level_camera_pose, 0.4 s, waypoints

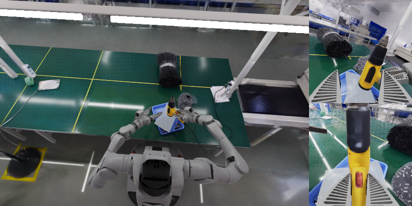R 201 1226 696, -59 59 54, 68 2 73, 38. L 28 1155 680, 67 25 70, 74 -34 -58, 104. Camera 1374, 1 84 55, 100 -1 0
R550806424441559554568502573038 L507789420567525570574466442104

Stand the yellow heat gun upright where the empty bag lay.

R534802429437557552564501577012 L509782424563522574577491437118
